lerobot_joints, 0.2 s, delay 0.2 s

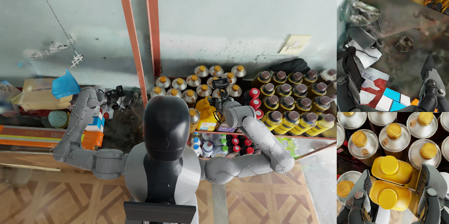R joints 19 -12 44 -132 5 41 88, 356 -245 519, 76 23 -61, 28 -96 -1, 69. L joints 58 -27 -78 -100 16 -51 -68, 451 317 248, 36 -49 -80, -89 -42 -14, 89. Camera -182 -29 1331, 47 2 -88, 5 -100 1
{"right_j1.pos": 18.8, "right_j2.pos": -11.8, "right_j3.pos": 44.1, "right_j4.pos": -132.1, "right_j5.pos": 5.4, "right_j6.pos": 41.0, "right_j7.pos": 87.6, "right_grip.pos": 57, "left_j1.pos": 58.1, "left_j2.pos": -27.1, "left_j3.pos": -78.2, "left_j4.pos": -99.7, "left_j5.pos": 15.8, "left_j6.pos": -50.7, "left_j7.pos": -67.9, "left_grip.pos": 74}

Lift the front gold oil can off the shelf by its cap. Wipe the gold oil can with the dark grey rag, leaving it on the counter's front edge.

{"right_j1.pos": 55.5, "right_j2.pos": -14.6, "right_j3.pos": 10.1, "right_j4.pos": -132.6, "right_j5.pos": 13.3, "right_j6.pos": 46.5, "right_j7.pos": 87.7, "right_grip.pos": 57, "left_j1.pos": 33.1, "left_j2.pos": -20.9, "left_j3.pos": -40.4, "left_j4.pos": -91.9, "left_j5.pos": 25.7, "left_j6.pos": -57.4, "left_j7.pos": -46.4, "left_grip.pos": 73}
